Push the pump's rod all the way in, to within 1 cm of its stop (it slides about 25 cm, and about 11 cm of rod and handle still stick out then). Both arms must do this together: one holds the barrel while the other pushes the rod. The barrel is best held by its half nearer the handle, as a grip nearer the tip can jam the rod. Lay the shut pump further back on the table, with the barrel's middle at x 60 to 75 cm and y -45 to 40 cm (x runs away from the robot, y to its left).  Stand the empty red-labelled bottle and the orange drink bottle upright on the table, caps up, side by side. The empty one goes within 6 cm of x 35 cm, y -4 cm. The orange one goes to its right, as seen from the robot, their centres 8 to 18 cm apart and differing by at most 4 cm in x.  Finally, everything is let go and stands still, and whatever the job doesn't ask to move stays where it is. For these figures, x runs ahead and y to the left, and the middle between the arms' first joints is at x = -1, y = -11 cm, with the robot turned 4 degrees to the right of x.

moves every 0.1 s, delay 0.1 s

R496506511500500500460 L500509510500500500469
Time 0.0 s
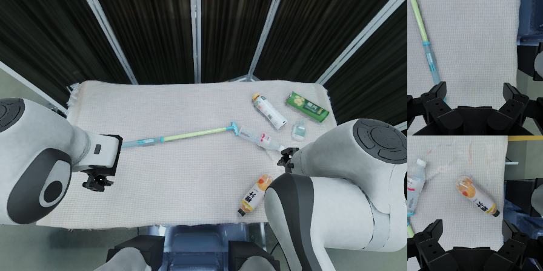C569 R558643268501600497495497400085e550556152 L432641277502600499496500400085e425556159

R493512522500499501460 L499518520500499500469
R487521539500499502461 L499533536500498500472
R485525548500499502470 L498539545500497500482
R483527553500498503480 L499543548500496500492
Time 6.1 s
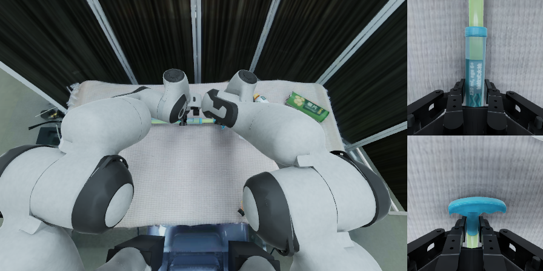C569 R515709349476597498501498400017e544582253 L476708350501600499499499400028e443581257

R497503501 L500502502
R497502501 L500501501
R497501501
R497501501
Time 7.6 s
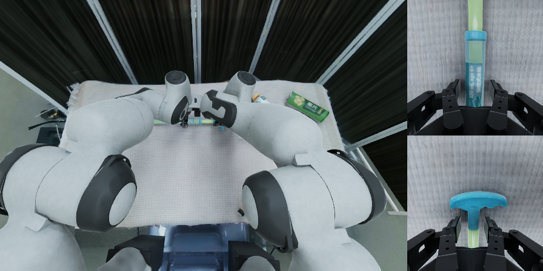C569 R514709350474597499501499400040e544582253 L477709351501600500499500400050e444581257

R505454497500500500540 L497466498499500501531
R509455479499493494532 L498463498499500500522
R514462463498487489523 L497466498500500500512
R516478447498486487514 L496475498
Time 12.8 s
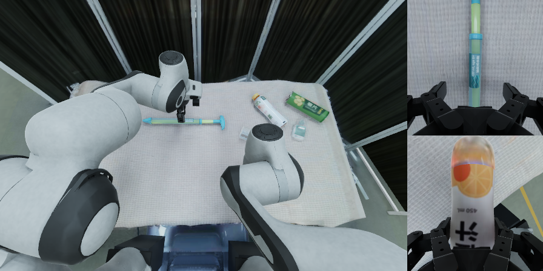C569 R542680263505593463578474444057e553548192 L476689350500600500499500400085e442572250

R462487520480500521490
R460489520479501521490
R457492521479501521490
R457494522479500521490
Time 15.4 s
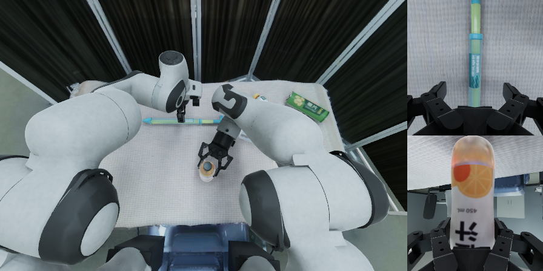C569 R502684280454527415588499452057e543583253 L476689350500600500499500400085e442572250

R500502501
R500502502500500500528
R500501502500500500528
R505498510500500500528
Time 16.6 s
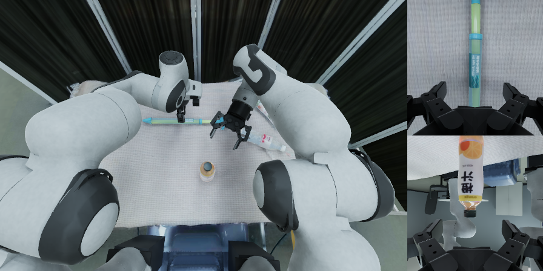C569 R518659302454527415588500452085e552587257 L476689350500600500499500400085e442572250

R550464499 L526498491
R552470490 L546497485502502501500
R552474486 L554497482503503502500
R554480481 L559497480503503503500
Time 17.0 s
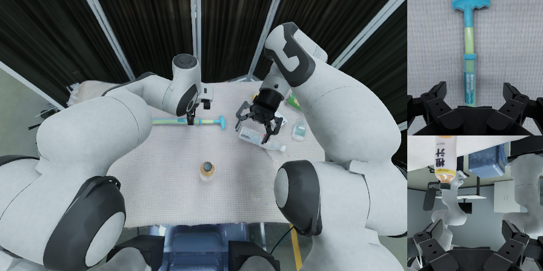C569 R539642300454527415588500452085e560583253 L490688346501600501496501400085e446572248

R555482479 L558497481503504503500
R556485477 L558497483504504503500
R555486476 L558499483505504503500
R555488474 L558500483506506504500
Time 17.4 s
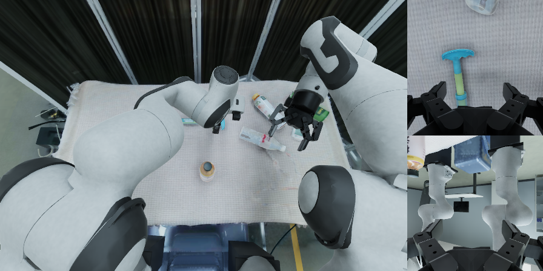C569 R563633291454527416588500452085e567577248 L516687337498600507490506401085e456573245

R555489473 L559499484506507504500
R555490472 L559500484507507504500
R555491471 L558501484508508505500
R555493470 L558502484510509506500
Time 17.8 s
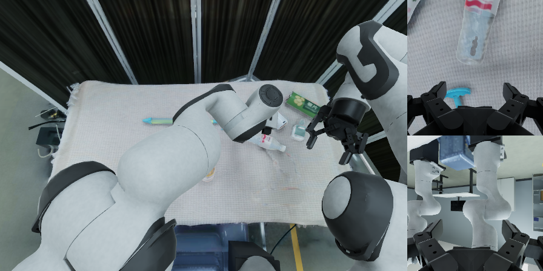C569 R587626279454527416588500452085e574574242 L543686329495599516477515404085e467578242

R556493470 L559503485511510506500
R550495473 L551505488510510505500
R544496476 L541507491510510505500
R532498483 L523508498508508504500
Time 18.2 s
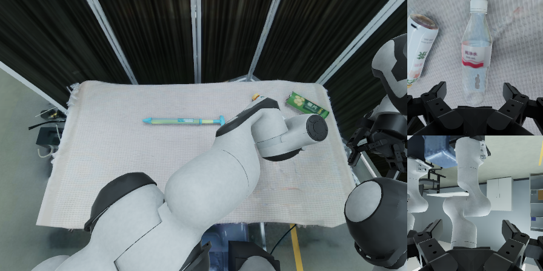C569 R607623268453527416587500451085e580573238 L564687321492595530463525411085e479585238

R525498487 L514509499506505503500
R513500495 L505506502503502502500
R505502500 L502501503
R501504503 L501498502
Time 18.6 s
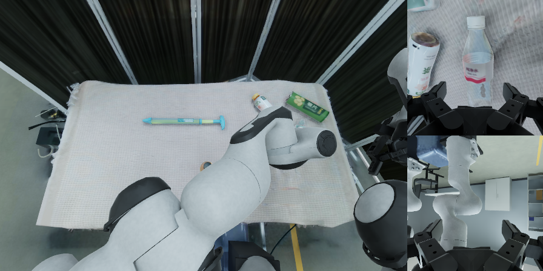C569 R617621262454528416588500452085e583573237 L572691320491592538454530416085e484589236

R501504502
R502503501
R502501500
hold
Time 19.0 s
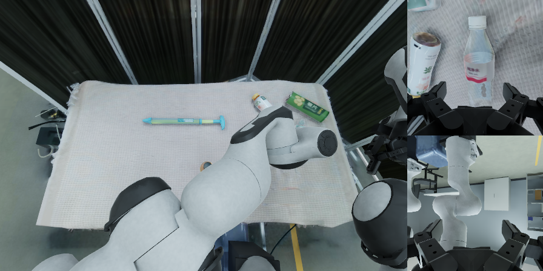C569 R617622262454528415588500452085e583573237 L572690320490592538454530416085e484590237

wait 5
L501502501496499499500
L502504502491497498500
L503514505487497497500
L504523507487497496500
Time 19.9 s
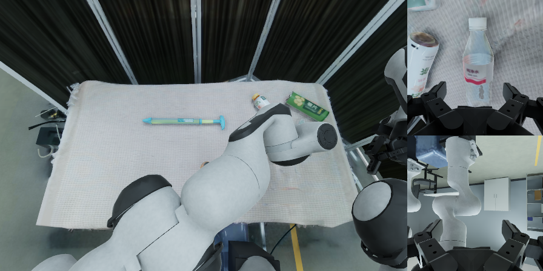C569 R617622262454528415588500453085e583573237 L572692321491595531457524413085e484593239

L504531504493498497500
L502531502
L502524500
L500519503
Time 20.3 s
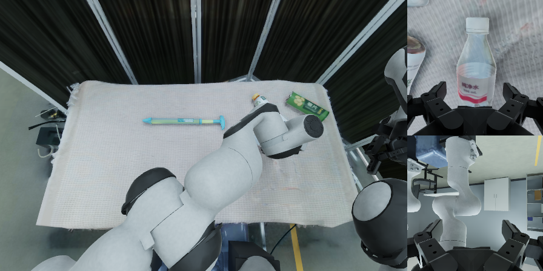C569 R617622262454528415588500453085e583573237 L572704322493597522460517410085e485602244

L500512504500500500460
L500508502500500500460
L501503501500500500460
L500500500500500500460
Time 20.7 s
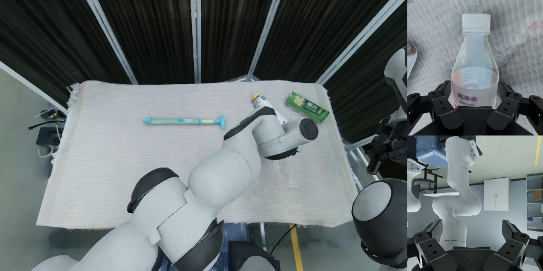C569 R617622262454528415588500453085e583573237 L572709323492597522460518410067e486605244

L501499500500500500460
L500500500500500500460
L500500500500500500460
L500500500500500499460
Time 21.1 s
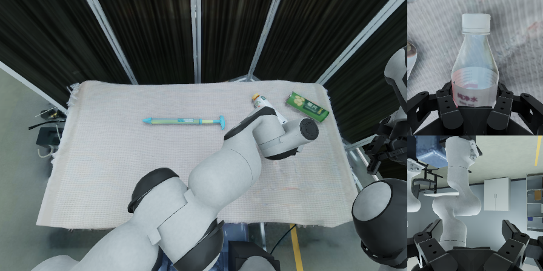C569 R617622262454528415588500453085e583573237 L572709323492597522460518410056e486606244

hold
hold
hold
hold
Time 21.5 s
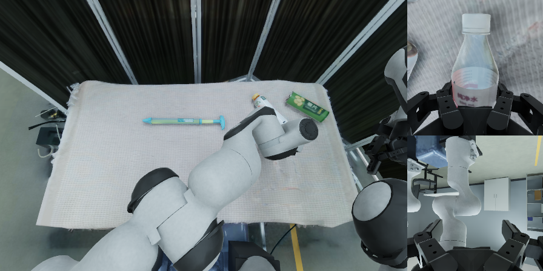C569 R617622262454528415588500453085e583573237 L572709323493597523460518410056e486605244

L499489500499500500490
L499479500
L491462501495500493490
L484455501493501486490
L463460504490501479490
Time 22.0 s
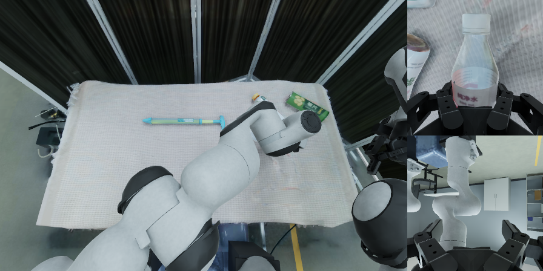C569 R617622262454528415588500453085e583573237 L571698324499598519461517409056e481597245

L453469501489500476490
L447479497488501475490
L444480495489501475490
L444481492490501476490
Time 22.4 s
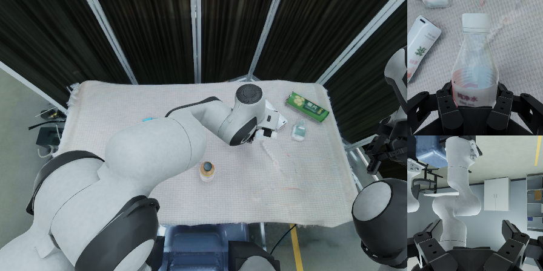C569 R617622262454528415588500453085e583573237 L554686325528596506467515407056e459578248

L442483490491501477490
L444485486491501478490
L444485485491501479490
L443487481491501480490
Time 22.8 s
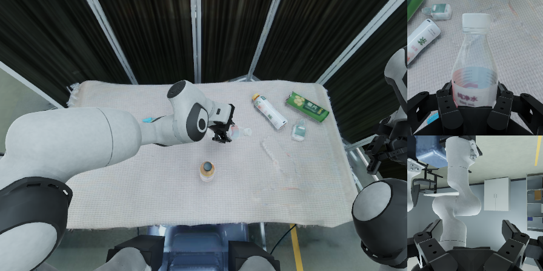C569 R617622262454528415588500453085e583573237 L526679321561579491472511405056e427569248

L444488480492500480490
L446490476493500480490
L448492474493500481490
L449494470492500481490
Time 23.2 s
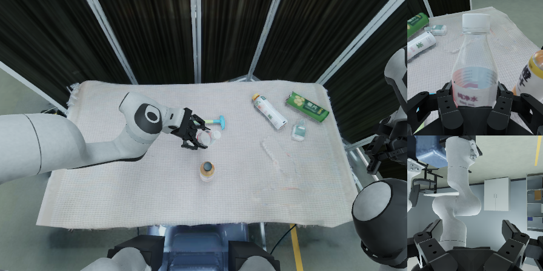C569 R617622262454528415588500453085e583573237 L504676313578560483474508404056e406567243

L450496468492500481490
L454500463493500481490
L457503461493500482490
L469508463494500485490
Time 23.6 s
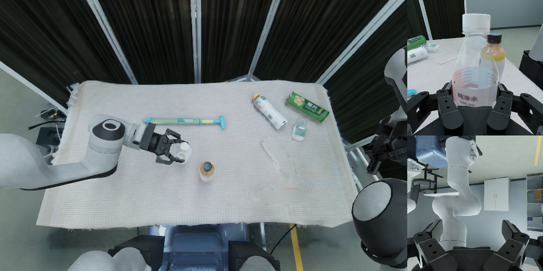C569 R617622262454528415588500453085e583573237 L480675296593531478476502403056e387571234

L479511468495501488490
L492512478498501493490
L498512486499500496490
L500506496
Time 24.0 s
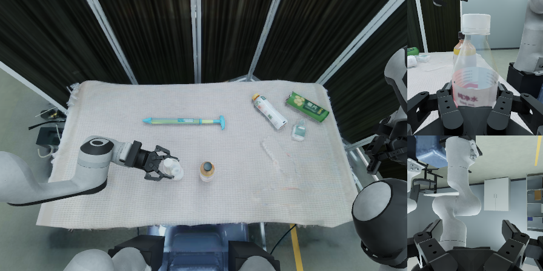C569 R617622262454528415588500453085e583573237 L473679284596515476475500403056e377576231

L501502500
L500500503
hold
hold
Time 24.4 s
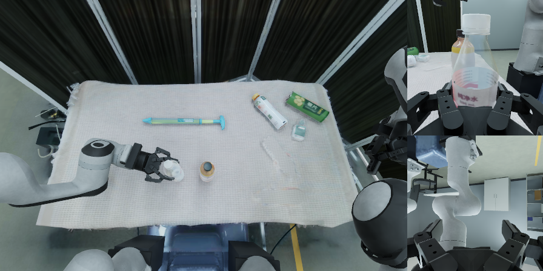C569 R617622262454528415588500453085e583573237 L473681283596514476476500403056e377578232

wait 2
L500504500
L500508500
L500509500
L500507500
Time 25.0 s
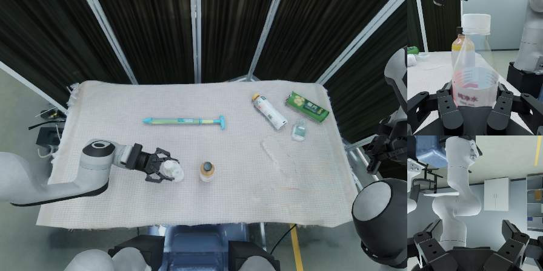C569 R617622262454528415588500453085e583573237 L473683283596514476476499403056e376579233

L500503500
hold
L499501500501500501529
L499501501501500501529
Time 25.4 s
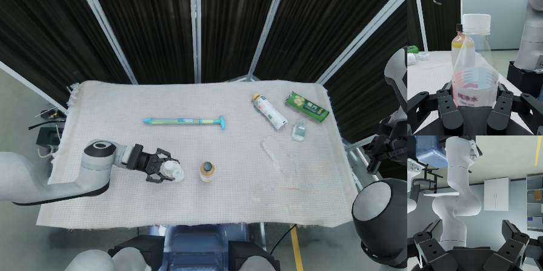C569 R617622262454528415588500453085e583573237 L473684283596514476476499403056e376580233

L492499502500501500529
L486497503500501500522
L473491506500500500512
L466486507
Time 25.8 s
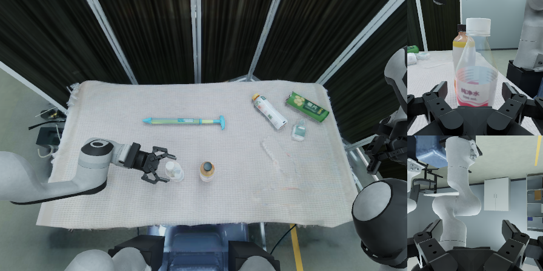C569 R617622262454528415588500453085e583573237 L469683284596514476476500403084e376579232

L466479506
L472476506
L483478503
L489482502
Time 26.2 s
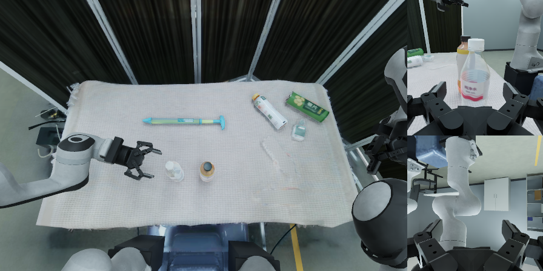C569 R617622262454528415588500453085e583573237 L457676287596514476476500403085e377575227

L496491500
L499497501
hold
hold
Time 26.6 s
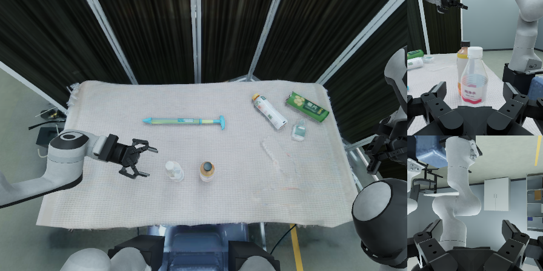C569 R617622262454528415588500453085e583573237 L454672287596515476475500403085e378571225

hold
hold
hold
hold
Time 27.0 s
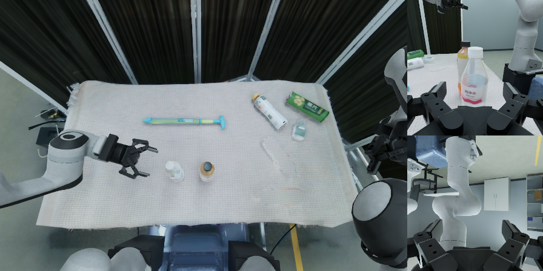C569 R617622262454528415588500453085e583573237 L454672287596514476476500403085e378571225

hold
hold
hold
hold
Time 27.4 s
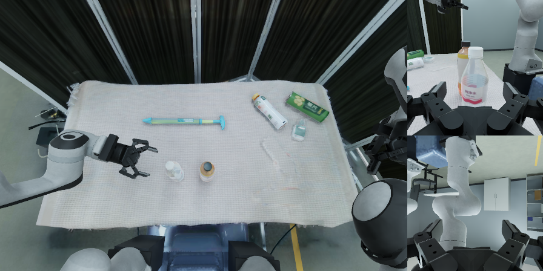C569 R617622262454528415588500453085e583573237 L454672287596514476476500403085e378571225

hold
hold
hold
hold
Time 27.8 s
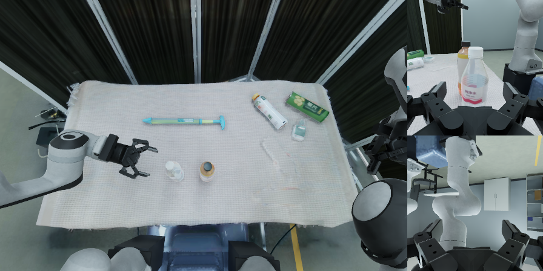C569 R617622262454528415588500453085e583573237 L454672287596514476476500403085e378571225

done
